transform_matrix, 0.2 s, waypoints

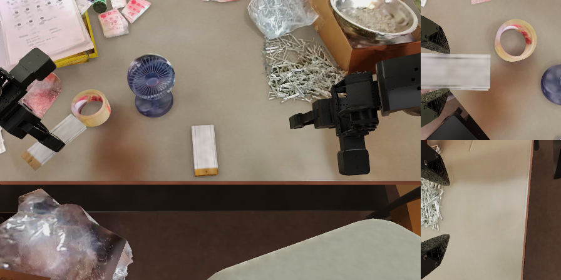R 510 -218 121, 34 0 -94, 0 100 0, 77. L 513 412 131, 12 -12 -99, -69 -72 0, 57. Camera 135 64 815, 45 -3 -89, -8 -100 0
right matrix: -0.939 0.002 0.344 0.510 0.001 1.000 -0.004 -0.218 -0.344 -0.004 -0.939 0.121; gripper: 0.077
left matrix: 0.710 -0.695 0.117 0.513 -0.685 -0.719 -0.119 0.412 0.167 0.004 -0.986 0.131; gripper: 0.057

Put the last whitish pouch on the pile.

right matrix: -0.939 0.002 0.344 0.510 0.002 1.000 -0.001 -0.219 -0.344 0.000 -0.939 0.120
left matrix: 0.749 -0.650 0.128 0.502 -0.640 -0.760 -0.115 0.380 0.172 0.005 -0.985 0.143; gripper: 0.040
